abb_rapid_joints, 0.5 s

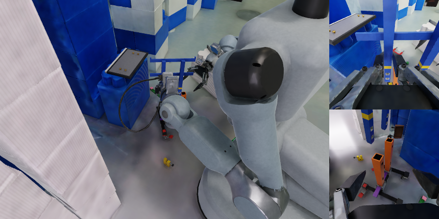R joints -51 42 -5 93 19 -2 -57, 388 -70 267, 10 85 -52, 99 -9 4, 94. L joints 94 -85 -35 -131 11 26 39, 400 93 376, 78 -49 -39, -56 -83 -7, 16. Camera -143 566 1000, 50 -44 -75, -66 -75 0
T_ROB_R: MoveAbsJ [-50.6,42.1,-4.7,93.5,18.9,-2.0,-56.6], vmax, fine, tool0;
T_ROB_R: g_MoveTo 94.0;
T_ROB_L: MoveAbsJ [93.6,-85.2,-35.1,-131.1,11.5,25.7,39.0], vmax, fine, tool0;
T_ROB_L: g_MoveTo 15.9;

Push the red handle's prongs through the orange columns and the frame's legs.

T_ROB_R: g_MoveTo 94.5;
T_ROB_L: MoveAbsJ [96.5,-84.2,-27.7,-129.1,4.9,18.2,26.3], vmax, fine, tool0;
T_ROB_L: g_MoveTo 0.0;
